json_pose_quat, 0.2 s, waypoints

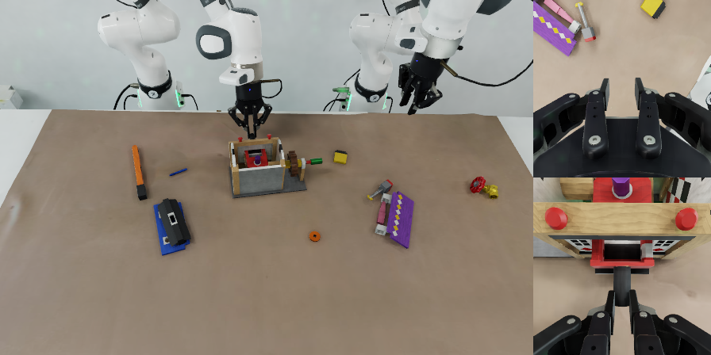R 322 -45 82, 40 7 -91, 15 -99 -1, 17. L 385 367 254, 0 1 -100, -94 -34 0, 33. Camera 1073 -34 853, -60 3 -80, 2 100 3
{"right": {"position": [0.322, -0.045, 0.082], "rotation": [0.019, -0.975, -0.073, -0.207], "gripper": 0.017}, "left": {"position": [0.385, 0.367, 0.254], "rotation": [0.004, -0.820, 0.573, 0.005], "gripper": 0.033}}

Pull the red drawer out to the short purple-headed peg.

{"right": {"position": [0.308, -0.047, 0.082], "rotation": [0.014, -0.975, -0.066, -0.210], "gripper": 0.000}, "left": {"rotation": [0.004, -0.820, 0.572, 0.003]}}
